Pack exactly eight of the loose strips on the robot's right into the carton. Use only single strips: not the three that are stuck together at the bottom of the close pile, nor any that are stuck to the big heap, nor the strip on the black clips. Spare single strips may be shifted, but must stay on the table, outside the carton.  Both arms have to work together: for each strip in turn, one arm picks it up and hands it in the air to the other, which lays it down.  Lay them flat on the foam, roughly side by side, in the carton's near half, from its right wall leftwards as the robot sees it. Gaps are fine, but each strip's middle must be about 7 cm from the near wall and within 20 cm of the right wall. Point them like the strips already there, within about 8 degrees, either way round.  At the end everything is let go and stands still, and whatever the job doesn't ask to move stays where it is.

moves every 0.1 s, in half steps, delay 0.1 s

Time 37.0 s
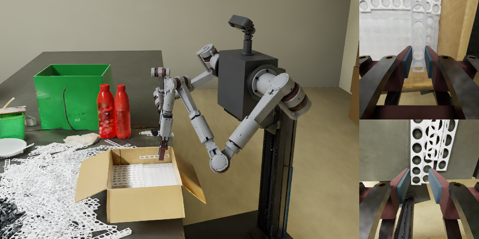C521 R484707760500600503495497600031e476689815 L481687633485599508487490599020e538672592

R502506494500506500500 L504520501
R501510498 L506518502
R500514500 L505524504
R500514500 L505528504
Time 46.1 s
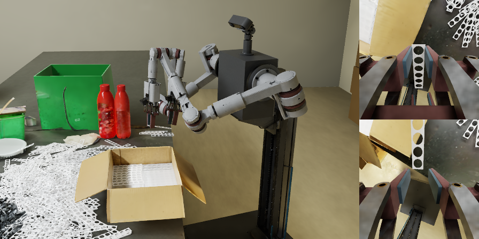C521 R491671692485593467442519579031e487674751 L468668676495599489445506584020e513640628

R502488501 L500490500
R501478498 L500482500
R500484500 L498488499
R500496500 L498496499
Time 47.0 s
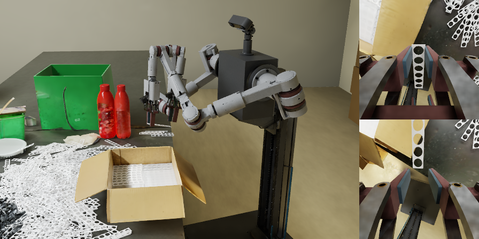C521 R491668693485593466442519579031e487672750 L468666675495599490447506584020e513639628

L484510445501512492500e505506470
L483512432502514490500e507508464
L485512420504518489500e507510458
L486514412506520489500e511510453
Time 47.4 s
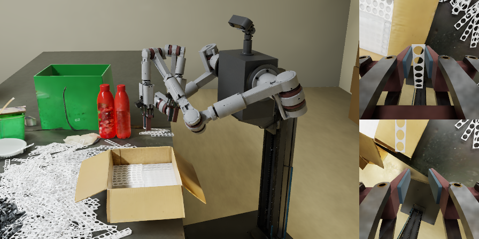C521 R491668693485593466442519579031e487672750 L464668663500600492458507590020e514640622

L487516408507520488500e511510453
L492516407507518488500e513510454
L495516411508518490500e515510454
L500514415509518493500e514510456
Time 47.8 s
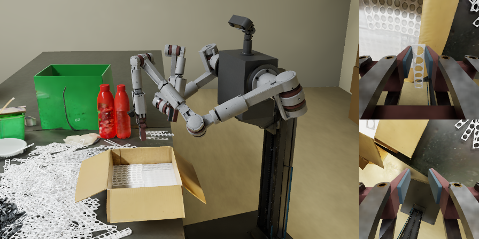C521 R491668693485593466442519579031e487672750 L462671644508600496474506596020e516642612

L502512424509516493500e514508462
L502512437507512494500e511504470
L502508454506508496500e508504477
L503504474503506497500e505502487
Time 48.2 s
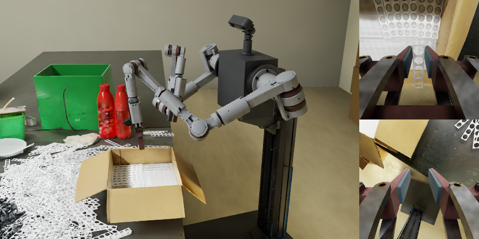C521 R491668693485593466442519579031e487672750 L462673629512599501486501599020e519643605

L502502490e502502494
hold
hold
hold
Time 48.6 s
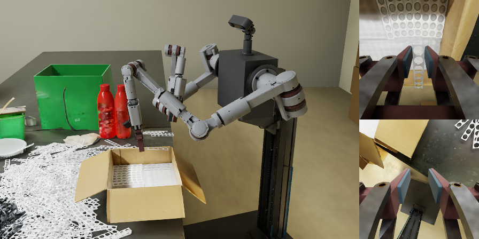C521 R491668693485593466442519579031e487672751 L462674626513599502488500599020e519643604

hold
R495504507498502499500e495504507
R481516523500508496500e483514528
R464532546500514494500e468522557
R453548570503520492500e458532585
R446560593504526489500e453538610
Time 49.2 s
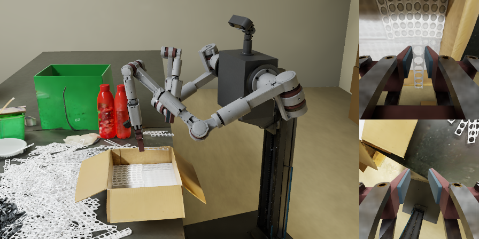C521 R486673700486594467450522584031e482676759 L462674626513599502488500599020e519643604

R448568613505528487500e455540635
R456574631509530488500e463538653
R467576646511532487500e474532663
R481572651514532486500e487526668
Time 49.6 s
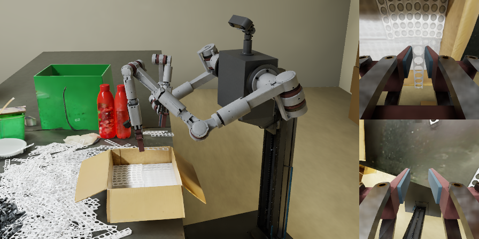C521 R477687725489596474471522593031e474683788 L462674626513599502488500599020e519643604

R495566652514532486500e498516666
R509556644514528486500e510506657
R519546633515524488500e515498638
R521534610514522490500e518492613
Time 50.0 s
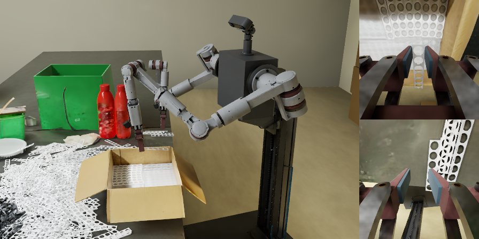C521 R478700756496599485495514599031e474686821 L462674626513599502488500599020e519643604

R518524583512516492500e516492583
R512514549506508496500e512494549
R504506518e504498518
hold
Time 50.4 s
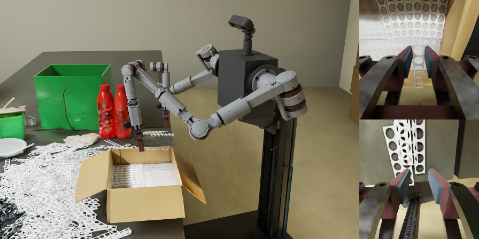C521 R481705771500600492505508600031e477685838 L462674626513599502488500599020e519643604

hold
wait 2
R501502498 L502512501
R501504498 L504524501
R502504501 L506528502
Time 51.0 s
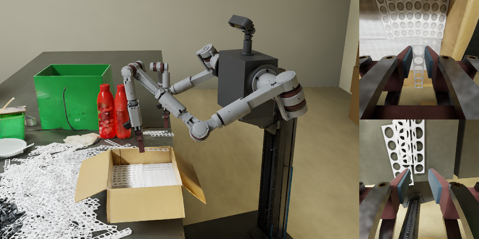C521 R482705771500600492505508600031e477685838 L463676626514599502488500599020e520645603

R500504500 L506528502
R501506498500498500500 L506528500
R500506500 L504528500
R500504500 L504528500
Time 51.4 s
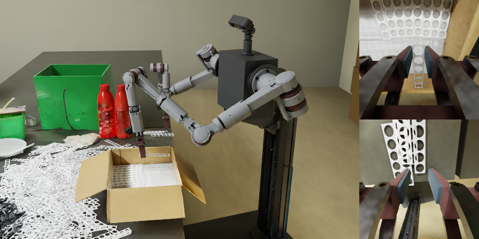C521 R482706771500600492504508600031e478686838 L464682626514599502488500599020e521649603

R500504500500498500500e507508492 L506524500e508526507
R501506498e507510492 L504522501e508524507
R503504497 L503522503
R502502501 L504518501
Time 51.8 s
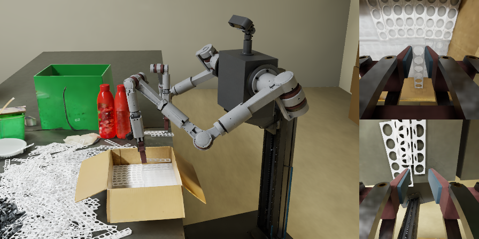C521 R482707771500600492503508600031e479687838 L464687626514599502487500599020e523654603

R500504500 L504516500
R498504499500498500500 L504516500
R500502500 L502514501
R501502498 L502512501
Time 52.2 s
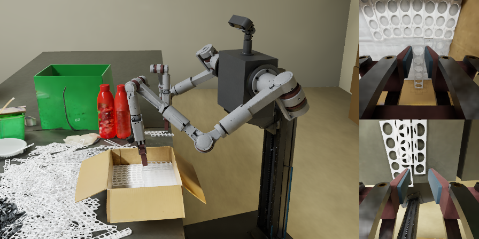C521 R482707771500600492502508600031e479687839 L465690626514599502488500599020e524656603

R501502498 L502512501
R500502500 L503510499
R500502500 L502508501
Re506510489 L502508501
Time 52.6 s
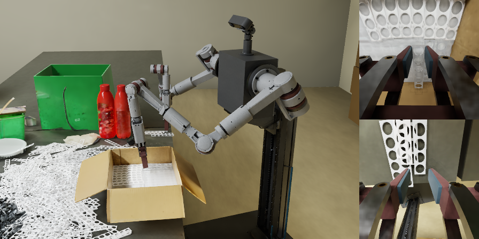C521 R482708771500600492502508600031e480687839 L465693626514599502488500599020e525658603

R500502500e506510489 L502508501
L502508501
R500502500 L500506500
R500502500500498500500 L500504500
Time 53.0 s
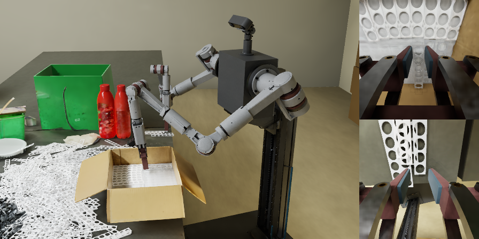C521 R482708771500600492502508600031e480688838 L466694627514599502488500599020e525659603

L503504499
L502506501
L500506500
R500502500 L500504500
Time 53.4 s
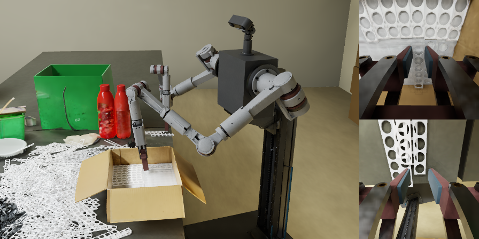C521 R482708771500600492502508600031e481689838 L466695627514599502488500599020e526660603

L502504501
L502504501
Re503508491 L500504500
R500502500e505508491 L500504500
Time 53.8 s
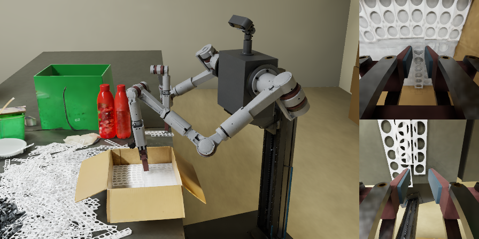C521 R482708771500600492501508600031e481689838 L466696627514599502488500599020e526660603

L502506501
L502504501
hold
hold
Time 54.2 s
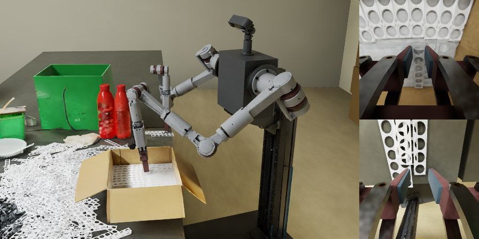C521 R482708771500600492501508600031e482690838 L466697627514599502488500599020e526661603

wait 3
R500512500
R500524500
R501516503502500501485 L500500500500498500509
R501504503502500501485 L498500499500498500509
R500500500500500500490 L500500500500500500506
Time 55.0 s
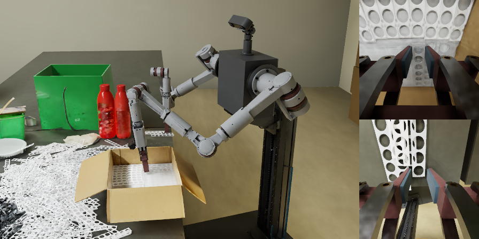C521 R482711771500600493501507600023e483691839 L466697627514599502487500599025e526661603

hold
hold
hold
R502498507500500500508 L496488499
R503496514 L492478499
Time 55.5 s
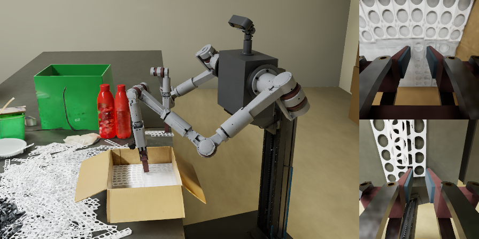C521 R482711771500600493501507600020e483690839 L466697627514599502487500599028e526661603

R505498517 L492476499
R503502510506500500514 L492474499
R501506503511500500508 L490474498
R499506497511500500500 L492474499
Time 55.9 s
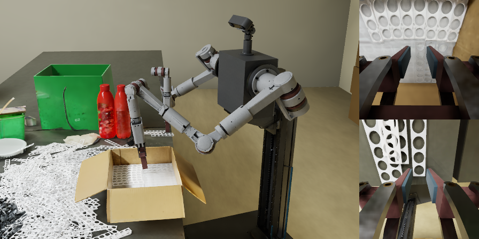C521 R483712774500600496501504600027e483690840 L465692626514599501487500599028e524657603

R499504497506500500500 L496484500
R501500498503498499487e501506485 L496486500
R501500498500500500487e503506491 L494484500
R501502498500500500491 L494482500
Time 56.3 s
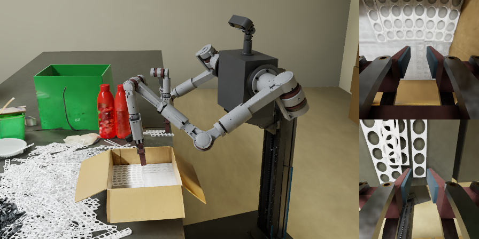C521 R483712774500600500501500600022e482690836 L463688626514599501487500599028e523654603

R501500496 L494482500
L496488500
R500488500 L500486500500500500507
R500476500500500500508 L500478500500500500507
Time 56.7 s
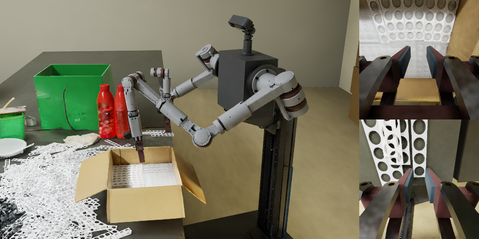C521 R483711774500600500501500600020e481691835 L462685625514599501487500599029e522651604

R499472497 L498474499500500500505
R499472497 L500476500
R499472497 L500476500
R498484499 L499486502
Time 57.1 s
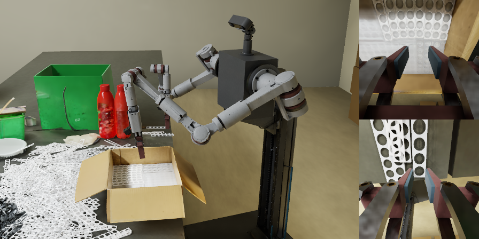C521 R483706774500600501501499600020e479689831 L463680625514599501487500599034e520648604

L499496502
L500500500
hold
L499498504e500500500
L496494516497494503500e497498508
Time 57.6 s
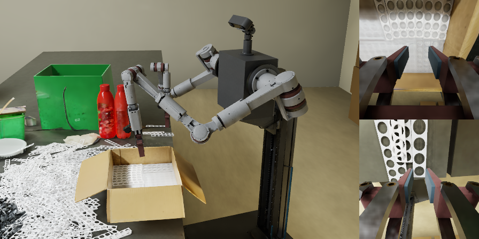C521 R483704773500600500501500600020e478689829 L462679626514599502487500599034e520647605

L497488531494488504500e494496517
L495482547492486505500e488492526
L494478557490482509500e486488533
L494474568490480511500e486486538
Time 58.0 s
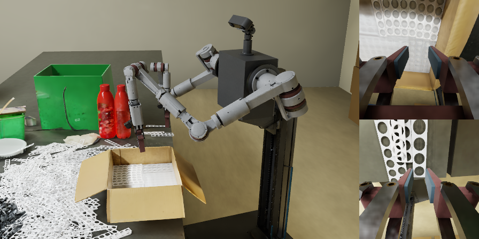C521 R483704773500600500501500600020e478689829 L462676633511599498476504597034e518646609

L496472573490478511500e484482543
L499470578489476513500e485480548
L502470582488474515500e486480548
L504470581490476515500e487480546
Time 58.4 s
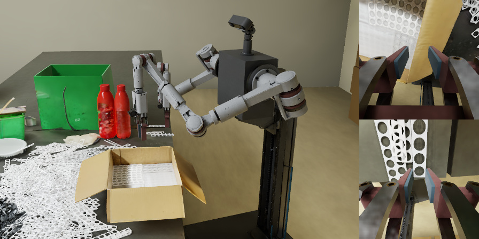C521 R483704773500600500501500600020e478689829 L461670650503600491457510590034e515642618

L506470575494478517500e490482545
L509472569494480515500e491484541
L509476563495482513500e492482538
L509480550498484512500e495486530
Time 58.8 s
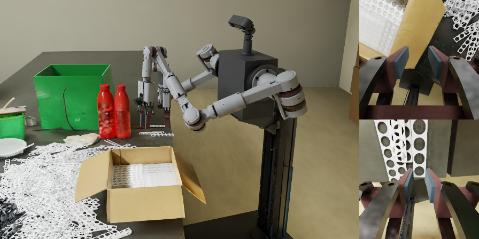C521 R483704773500600500501500600020e478689829 L463664665493599485440508580034e513639627

L508484537498490510500e496492522
L505492521498496506500e499494515
L502498507e500498504
hold
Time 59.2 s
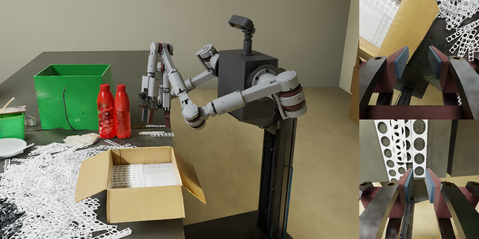C521 R483704773500600500501500600020e477689829 L464662672489598483435506576034e512637631

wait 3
R498498489497498501500e499502491
R490496462494494504500e497504469
R481490425490486505500e493506438
R476484391486478508500e493506410
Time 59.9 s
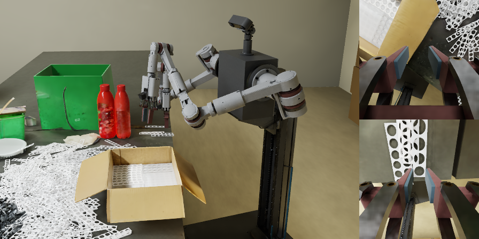C521 R481704768498600497497503600020e477689824 L464662672489598483435506575034e512637631

R475476367483474511500e494502389
R479466349482470515500e500498372
R485456339483466517500e507490360
R493450335487464519500e516482352
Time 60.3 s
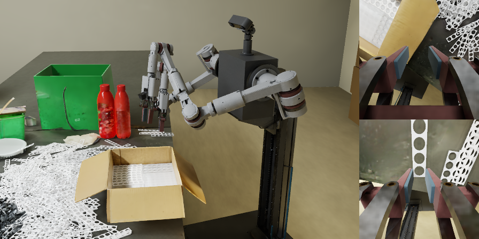C521 R475698738490598484475513596020e477689800 L464662672489598483435506575034e512637631

R504444339489464519500e526476356
R514440347490466520500e535470364
R522442365494468521500e541468377
R528446384495470519500e543468394
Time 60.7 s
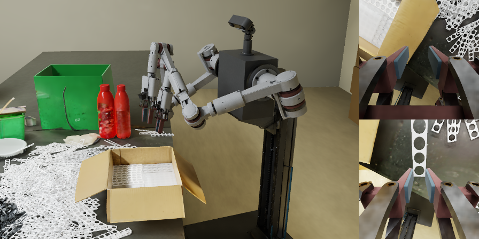C521 R475686705481594473449514585020e482684771 L464662672489598483435506575034e512637631

R528452406498476516500e540472415
R522464434500484513500e532476437
R516478461500488506500e519486466
R507492486e507494488
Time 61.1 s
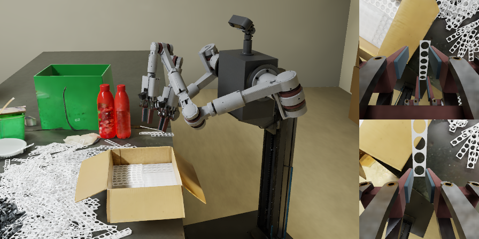C521 R480677687475591468434508575020e490679754 L464662672489598483435506575034e512637631

hold
hold
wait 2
L496510499
L492522497
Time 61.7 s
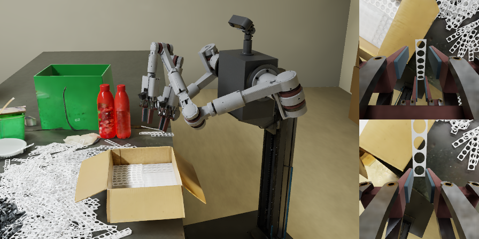C521 R480677686475591468433508574020e490678753 L464662672488598483435506576034e512637631

L492526497500498500500
L495524496
L497522497
L494518498
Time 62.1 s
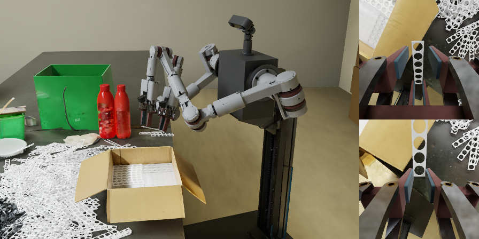C521 R480677686475591468433508574020e490678753 L462666672488598483434505575034e513639630

L496510499500498500484
Re492498505 L501504498500498500484
Re492498505 L501500498500500500490
hold
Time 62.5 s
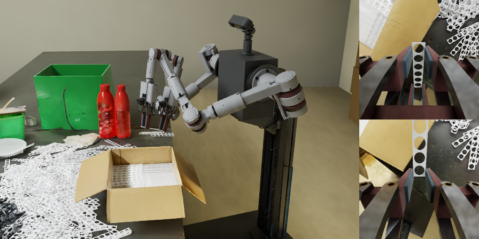C521 R480677686475591468434508575020e490678753 L462668671488598482434505575020e513640630

hold
hold
R501498503500500500514
R503498503500502500512
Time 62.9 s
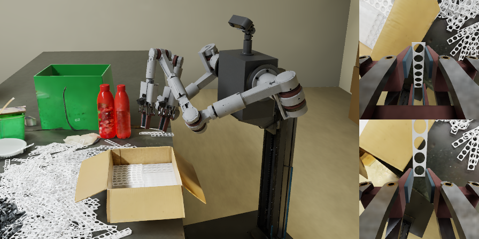C521 R480676686475591468434508574022e489678753 L462668671488598482434505575020e513640630

R507494505500500500507
R508490507
R506490507
R506492507 L500498500
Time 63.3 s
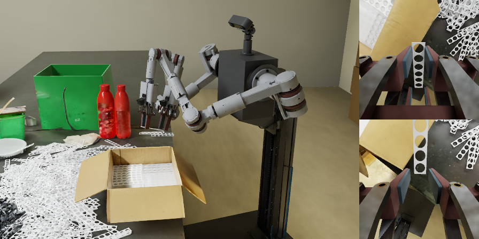C521 R481675687475591468433507574031e489677753 L462668671488598482434505575020e513640630

R506494507
R507494505
R505494504
R505494504
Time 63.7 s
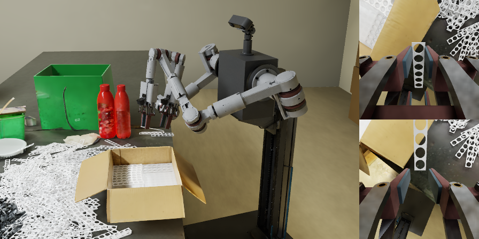C521 R482674689475591468433507574031e489677752 L462668671488598482434505575020e513640630

R504496506
R503496503e490494505 L500498500
R503496503e488494504
R499486502 L500490500
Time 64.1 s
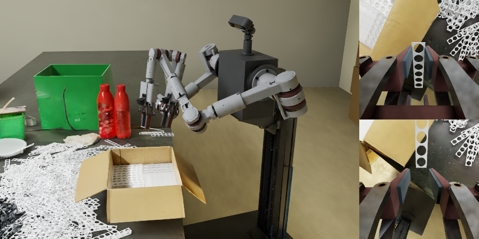C521 R484673689475591468433508574031e488676752 L462668671488598482434505575020e513640630

R500478500 L500482500
R500486500 L499488502
R500496500
hold
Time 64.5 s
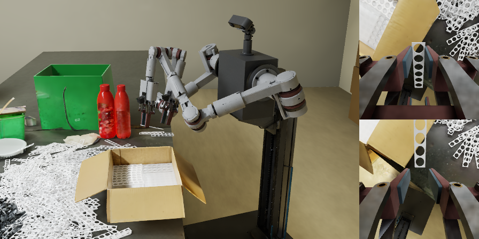C521 R483670690474591468433507574031e487673751 L462666671488598482433505574020e513639630

hold
L500500496499502497500e501498498
L498504482500506496500e502500490
L496508464501510492500e502506477
L496512447502514488500e504508467
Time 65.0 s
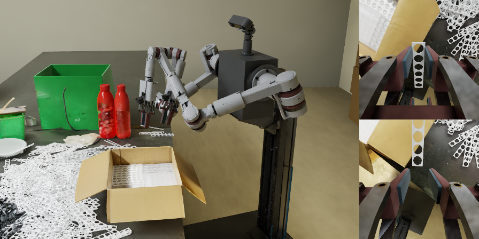C521 R483670690475591468433507574031e487673751 L461666669490598483437507577020e513639629

L496514435505518487500e507510458
L496516424506520485500e510510450
L499518416506522483500e511508447
L500516413508524484500e514510445
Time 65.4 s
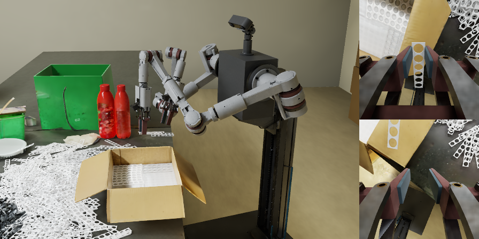C521 R483670690475591468433507574031e487673751 L460669654498599487451510587020e514641619

L504516410509524486500e514510444
L507514413511524487500e517510442
L508512415513524488500e518508447
L509510422512522492500e518508451
